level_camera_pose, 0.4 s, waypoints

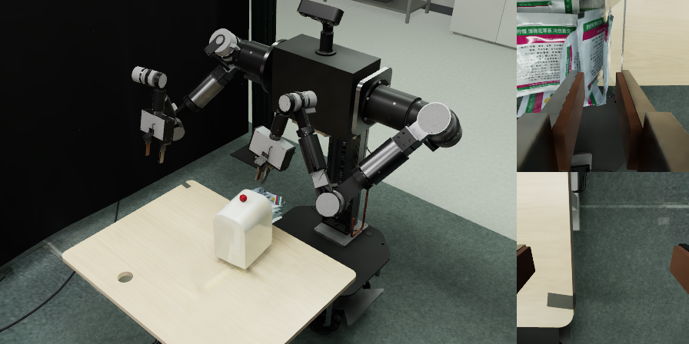R -392 1172 1823, -15 97 -21, -74 3 67, 74. L 8 1097 1568, -27 96 0, -76 -21 62, 17. Camera 1321, 0 56 83, 100 0 0
R402793706485597479426503567074 L502774642473596500424479562017

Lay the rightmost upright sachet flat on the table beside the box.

L497787643473596500425479562016
